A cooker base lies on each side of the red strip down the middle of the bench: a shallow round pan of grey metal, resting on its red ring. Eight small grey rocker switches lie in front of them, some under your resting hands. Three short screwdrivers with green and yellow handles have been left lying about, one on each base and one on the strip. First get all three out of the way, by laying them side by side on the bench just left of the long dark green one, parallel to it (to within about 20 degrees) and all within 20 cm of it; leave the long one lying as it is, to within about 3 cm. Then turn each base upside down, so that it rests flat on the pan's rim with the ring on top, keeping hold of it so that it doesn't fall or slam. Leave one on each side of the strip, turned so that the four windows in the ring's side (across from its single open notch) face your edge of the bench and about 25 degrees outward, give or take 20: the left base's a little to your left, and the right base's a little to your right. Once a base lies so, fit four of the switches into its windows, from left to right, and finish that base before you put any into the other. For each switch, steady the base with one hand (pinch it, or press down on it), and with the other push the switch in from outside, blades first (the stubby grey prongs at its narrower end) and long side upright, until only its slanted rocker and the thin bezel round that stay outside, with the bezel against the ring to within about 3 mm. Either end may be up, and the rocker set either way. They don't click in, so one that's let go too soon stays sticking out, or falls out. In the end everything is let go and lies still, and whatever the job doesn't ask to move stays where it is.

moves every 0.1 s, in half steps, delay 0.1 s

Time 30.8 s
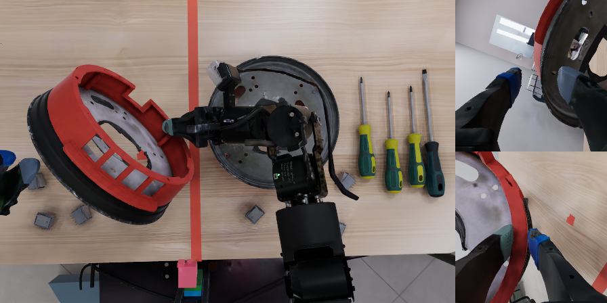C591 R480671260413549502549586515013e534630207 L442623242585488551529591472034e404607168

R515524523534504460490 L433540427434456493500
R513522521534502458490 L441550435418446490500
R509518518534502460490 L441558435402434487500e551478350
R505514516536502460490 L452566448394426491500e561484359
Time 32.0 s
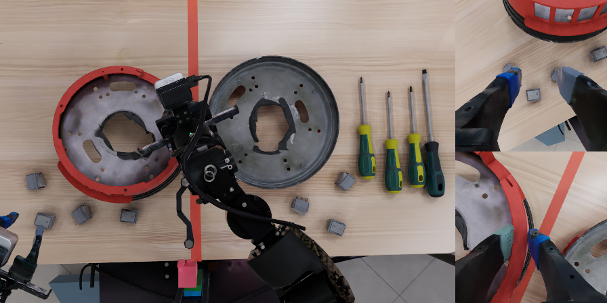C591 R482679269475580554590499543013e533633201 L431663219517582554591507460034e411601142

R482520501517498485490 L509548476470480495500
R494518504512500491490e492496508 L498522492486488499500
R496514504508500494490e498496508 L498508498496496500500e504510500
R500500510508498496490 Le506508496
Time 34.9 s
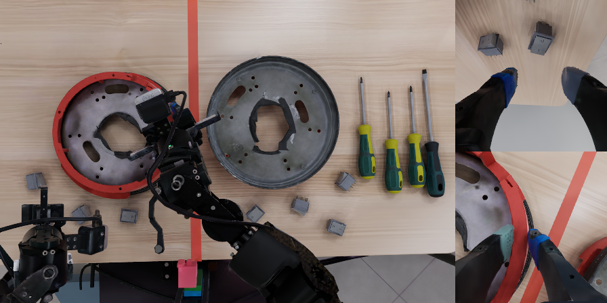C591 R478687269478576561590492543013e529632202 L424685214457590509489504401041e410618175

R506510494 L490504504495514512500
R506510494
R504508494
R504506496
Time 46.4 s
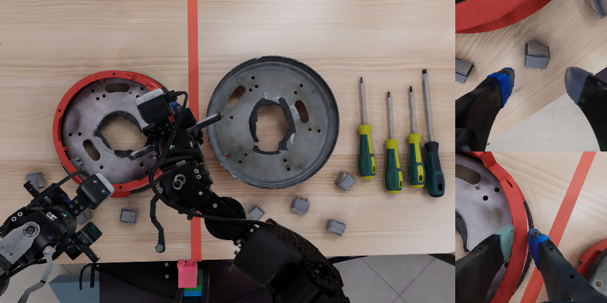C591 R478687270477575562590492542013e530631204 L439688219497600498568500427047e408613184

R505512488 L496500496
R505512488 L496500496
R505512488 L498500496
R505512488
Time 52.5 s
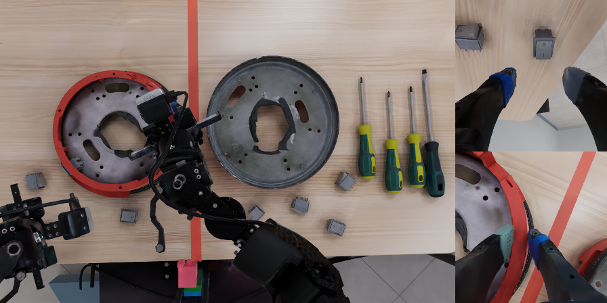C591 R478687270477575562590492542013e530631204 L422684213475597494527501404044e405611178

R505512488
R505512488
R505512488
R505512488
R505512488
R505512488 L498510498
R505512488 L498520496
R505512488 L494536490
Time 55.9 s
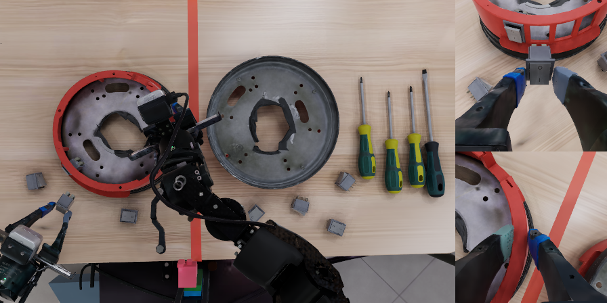C591 R478687270477574563590492542013e530632204 L435684225538551578589505454024e403606169

R507520482492500498490 L509510516506494494490
R507520482492500498490 L499502512
R507520482492500498490 L498498508
R507520484492500498490 L498498504
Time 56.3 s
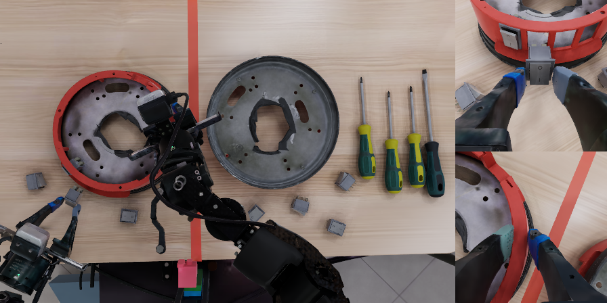C591 R478687270477574563590492542013e530632204 L437686226537548580590504457024e405611169

R507520482492500498490 L498498504
R509520482492500498490 L498498504
R507520482492500498490 L498498504
R507520482492500498490
R507520482492500498490
R509520482492500498490
R507520482492500498490 L504498506498498498490
R507520482492500498490 L506496510
R507520482492500498490 L506496508
R509520482492500498490 L508496506
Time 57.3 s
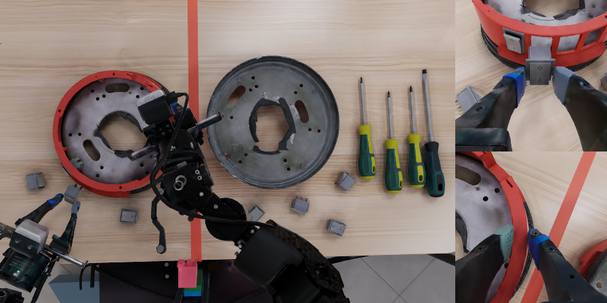C591 R478687270477574563590492542013e530632204 L437685228536548580590503457024e405611169

R507520482492500498490 L506500506
R507520484492500498490 L508500508
R507520482492500498490 L508500506
R507520482492500498490 L504500506
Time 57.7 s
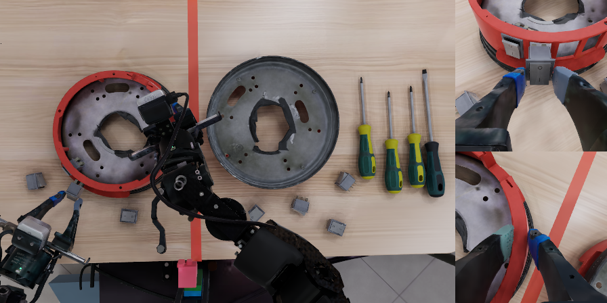C591 R478687270477574563590492543013e530632204 L438685229536548580590503457024e405611169

R507520482492500498490 L504502506
R507520482492500498490 L502504508
R507520482492500498490 L500508508
R507520482492500498490 L496508506
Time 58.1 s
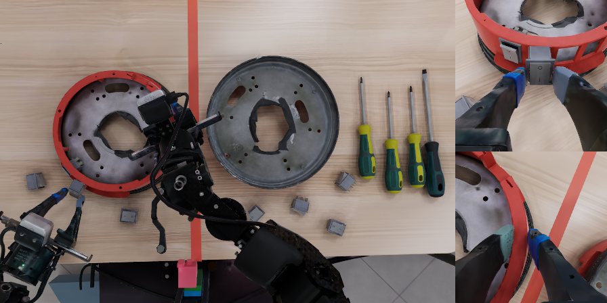C591 R478687270477574563590492543013e530632204 L438686230536548580590502457024e406612170

R507520482492500498490 L500504506
R507520482492500498490 L506496502
R507520482492500498490 L510492498
R507520482492500498490 L508492498
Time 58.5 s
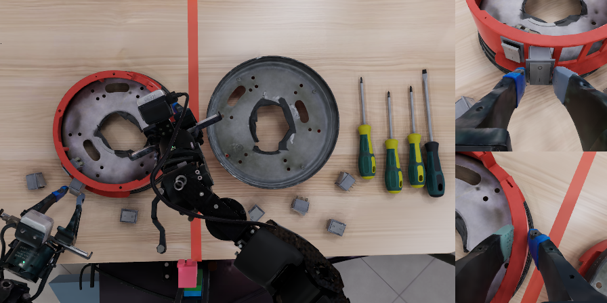C591 R478687270477574563590492542013e530632204 L439686231536549580591503458024e406613170

R507520482494500498490 L508494498
R507520482494500498490 L506494500
R507520482492500496490 L506494504504504494490
R507520482492500496490 L506496506508508490490
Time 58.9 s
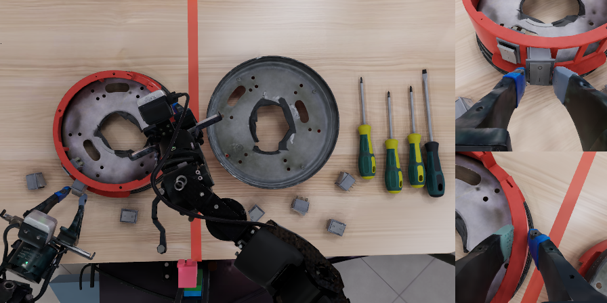C591 R478687270476573564590492542013e530632204 L439686230536549580591502458024e406613170

R507520482492500496490 L506500510513514489490
R507520482492500496490 L503504514512514491490
R507520482492500496490 L502502510508510492490
R507520482492500496490 L502502510506502494490
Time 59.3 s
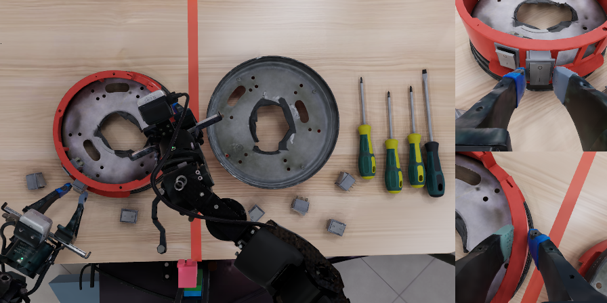C591 R478687270476573564590492543013e530632204 L440687232546540579587499450024e408616171

R507520482492500498490 L503502512508498496490
R507520482492500498490 L505504512508498496490
R507520482492500496490 L502502508
R507520482492500496490
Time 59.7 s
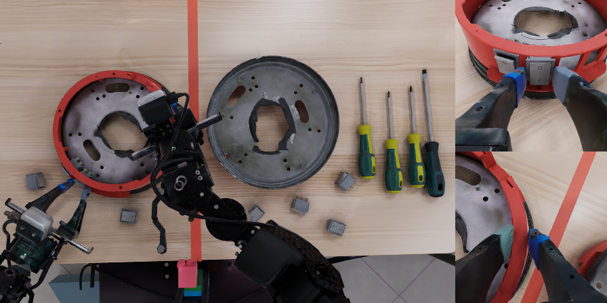C591 R478687270476573564590492542013e530632204 L441687234546536581587499451024e410619172

R507520482492500498490
R507520482492500496490
R507520482492500496490
R507520482492500498490
R507520482492500498490
R507520482492500496490
R507520482492500496490 L500498502500500500514
R507520482492500498490 L502500500500500500505
R507520482492500498490 L493498488
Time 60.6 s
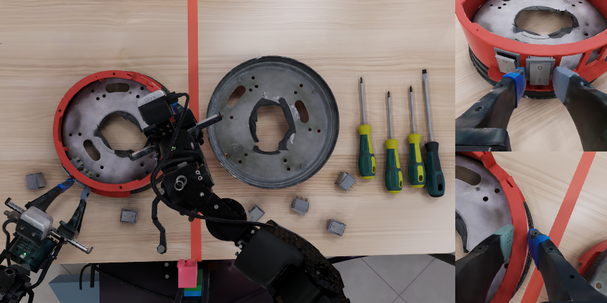C591 R478687270476573564590492542013e530632204 L440688234546536581587499451031e410619172

R507520482492500496490 L485498475
R507520482492500496490 L479500477498508502500
R507520482492500498490 L479504479492514506500
R507520482492500498490 L474504497490526510500
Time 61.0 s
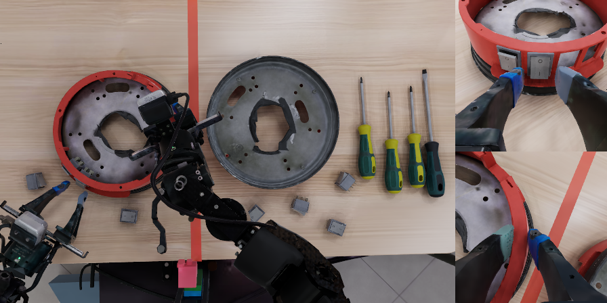C591 R478687270476573564590492542013e530632204 L438686232550535579585499447029e409618172

R507520482492500496490 L472506509487536513500
R507520482492500496490 L477506515491522512500
R507520482492500498490 L488506509496506506500
R507520482492500498490 L504508498494502502500
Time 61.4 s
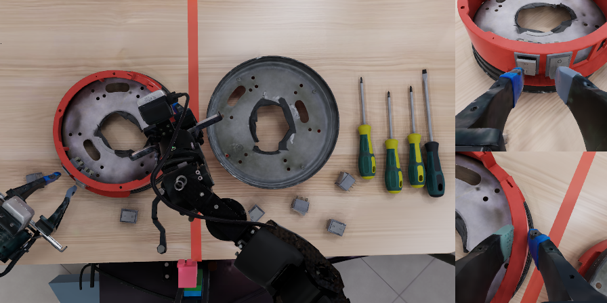C591 R478687270476573564590492542013e530632204 L435686236559541570576501435029e408616176

R507520482492500496490 L508510498
R507520482492500496490 L510506502
R507520482492500498490 L514506503
R507520482492500498490 L512506499
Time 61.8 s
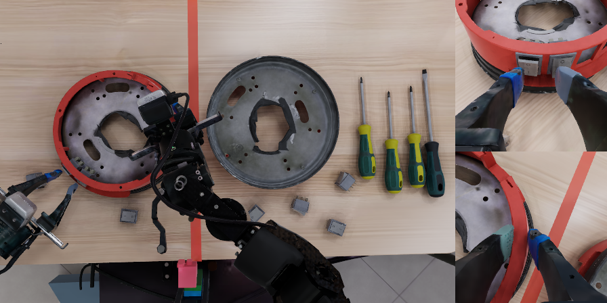C591 R478687270476573564590492542013e530632204 L435687236558543569576501435029e408616176

R507520482492500496490 L512506499
R505520482492500496490 L505504488
R505520482492500498490 L497504480
R505520480492500498490 L489498471
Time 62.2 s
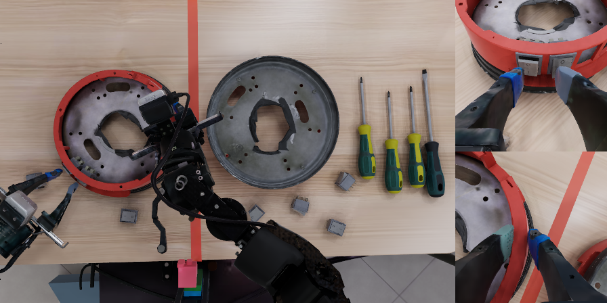C591 R478687270477573564590492542013e530632204 L436686237559543569576501435029e407615176

R505520482492500498490 L483494469496504504500
R505520482492500498490 L474466463489514522514
R505520482492500496490 L472440457484524535514
R505520480492500496490 L492434460478536551508
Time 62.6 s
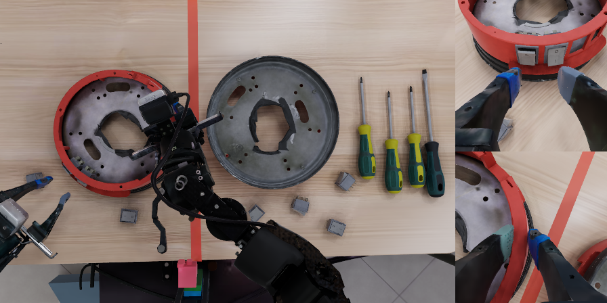C591 R478687270477573564590492542013e530632204 L430680231558554561570507429041e404606174

R505520482492500498490 L520446463473544563500
R505520482492500498490 L561472473475548563500
R505520482492500498490 L583508470473550565500
R505520480492500498490 L600526469471550563500
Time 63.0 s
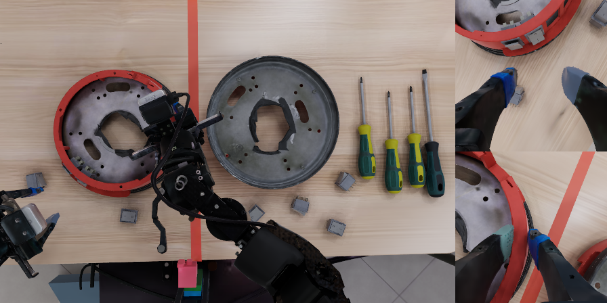C591 R478687270477573564590492542013e530632204 L436677225536588531539517409042e401597175

R505520480492500498490 L601530471471550563500
R505520482492500498490 L595528474473550563500e567630575
R505520482492500498490 L593532472473550563500e598626591
R505520480492500496490 L573526475480538545500
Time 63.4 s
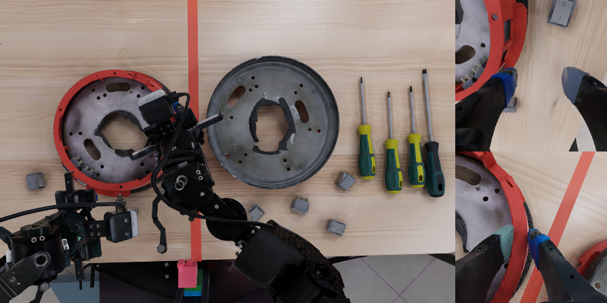C591 R478687270477573564590492542013e530632204 L454682220497600507501507400042e410615186

R505520480492500498490 L545520482485524531500
R505520482492500498490 L507512488491510520500
R505520482492500498490 L504506492496504506500
R505520480492500498490 L496504492
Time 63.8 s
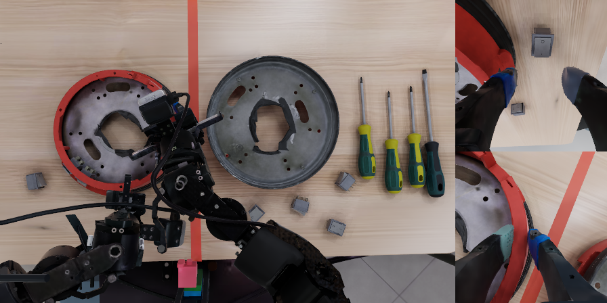C591 R478687270477573564590492542013e530632204 L461684219485599503490501401042e421624194

R505520482492500498490 L494504492
R505520482492500498490 L494504492e496494506
R505520482492500498490 L494504492e496494506
R505520480492500496490 L494504496
R505520480492500498490 L496502498
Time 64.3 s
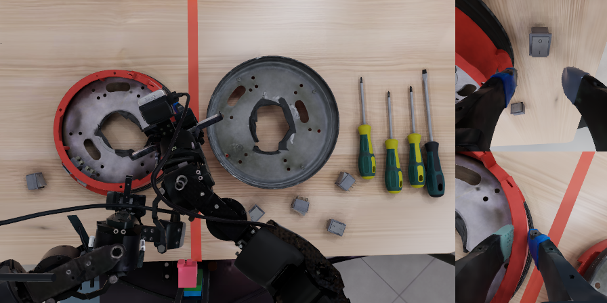C591 R478687270477573564590492542013e530632204 L460685218484599502489500401042e421624195

R505520482492500498490
R505520482492500496490
R505520480492500498490
R505520482492500498490
R505520480492500498490
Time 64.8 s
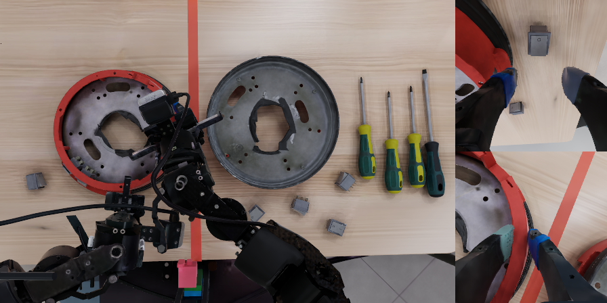C591 R478687270477573564590492542013e530632204 L460685218483599502489500401042e420624195

R505520480492500498490
R505520482492500498490 L500510500
R505520482492500498490 L500520498
R505520480492500498490 L500534498500502500500
R505520482492500498490 L504546494500504498500
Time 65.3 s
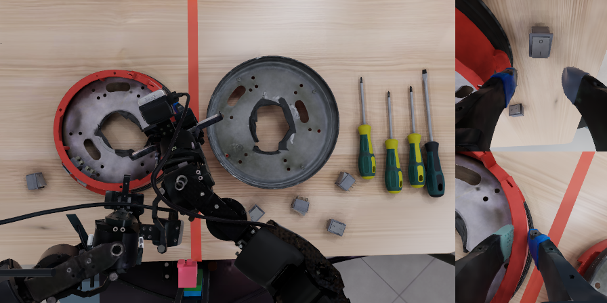C591 R478687270477573564590492542013e530632204 L460688218484599502490501400042e421624194

R505520482492500498490 L506542492
R505520482492500498490 L504534490
R505520482492500498490 L506522496
R505520480492500498490 L504516496
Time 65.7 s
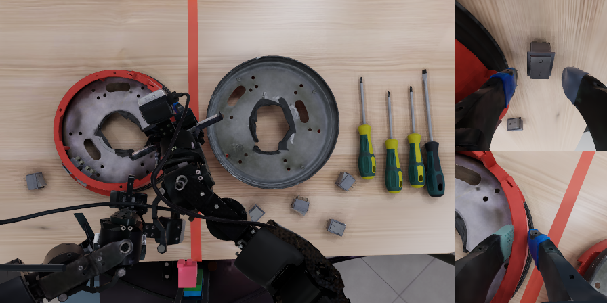C591 R478687270477573564590492542013e530632204 L460695218484599502490501401042e422626194

R505520482492500498490 L504508498500502500460
R505520480492500498490 L504504496500502500460e506510490
R505520482492500498490 L506502498500502500473e504508490
R505520482492500498490 L506502496500502500477
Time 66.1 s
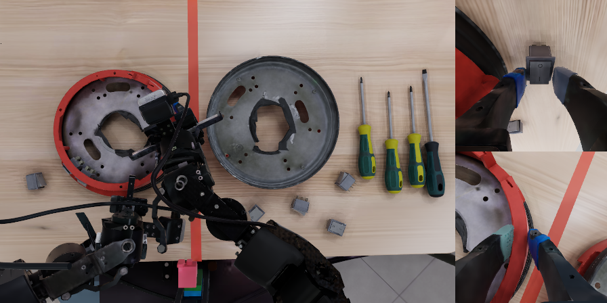C591 R478687270477573564590492542013e530632204 L460696218484599503490501401024e423627193

R505520480492500498490 L506502498500502500477
R505520480492500498490 L506502496500502500477
R505520482492500498490 L504492496500500496490
R505520482492500498490 L502482492502498494490
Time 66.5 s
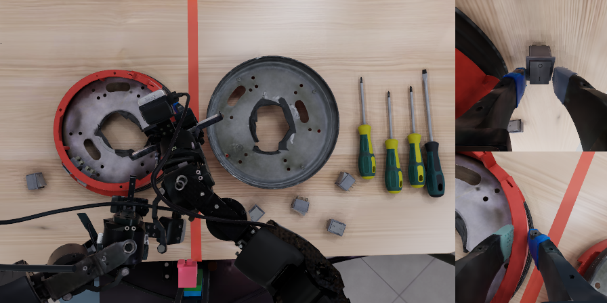C591 R478687270477573564590492542013e530632204 L460695218484599503489501401024e421626191

R505520482492500498490 L495462482513484485490
R505520480492500496490 L489446473521470473490
R505520482492500498490 L483448473530458461490
R505520482492500498490 L483456477536450452490
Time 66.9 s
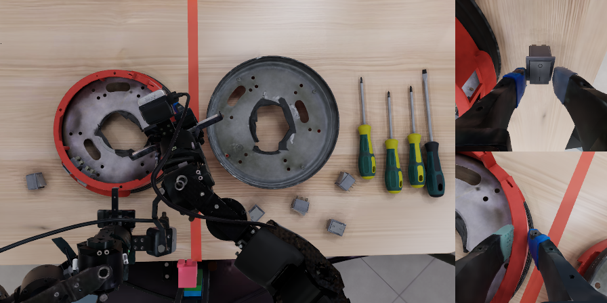C591 R478687270477573564590492542013e530632204 L459688214500599515510515402024e413620183

R505520482492500498490 L477470485538446452490e442426413
R505520480492500498490 L472480493538446452490e461432430
R505520480492500498490 L472486499536446452490
R505520482492500498490 L466488498536444454490
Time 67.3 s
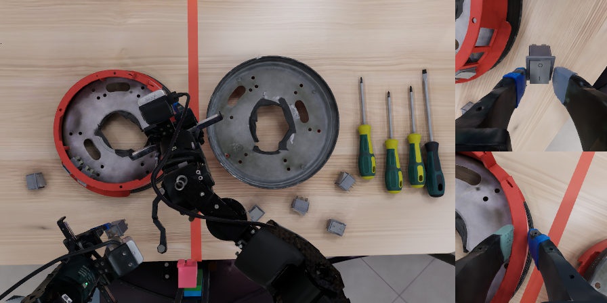C591 R478687270477573564590492542013e530632204 L456682213525585547554528421024e404608169

R505520482492500498490 L464492498536444456490
R505520480492500498490 L462494496536444456490
R505520482492500498490 L462504508534446456490
R505520482492500498490 L467514518534446456490
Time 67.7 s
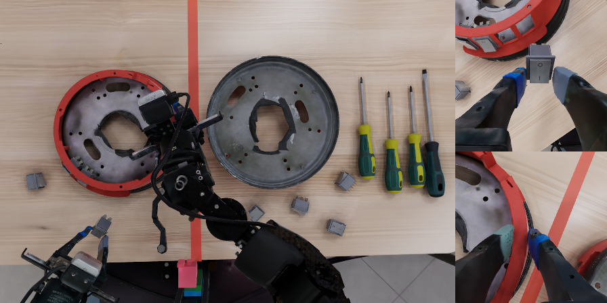C591 R478687270477573564590492542013e530632204 L449680214525559577588519457024e405608162

R505520480492500498490 L474524535530454463490e553568446
R505520482492500498490 L482532543523464471490e558570461
R505520482492500498490 L486522539513478485490
R505520482492500498490 L493512528504490494490
